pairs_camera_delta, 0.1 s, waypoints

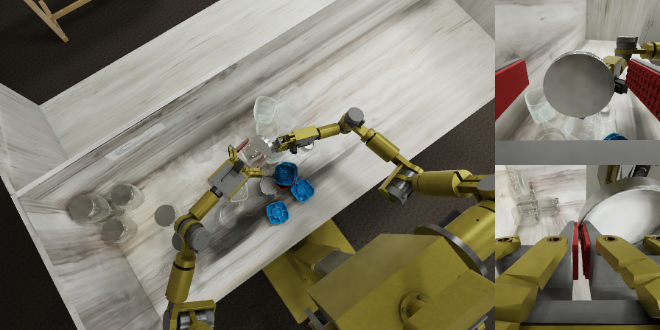R 65 -61 1056, -93 27 -24, 14 -36 -92, 3. L 36 -56 971, 64 -68 35, 76 64 -14, 82. Camera 1257, 0 -22 -98

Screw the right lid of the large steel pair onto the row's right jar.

R: position x=+0 y=+0 z=+0 rotation rx=+0.6 ry=+0.1 rz=+0.0 grip=-3 | L: position x=+6 y=-6 z=+1 rotation rx=+0.0 ry=+0.1 rz=+0.2 grip=+1
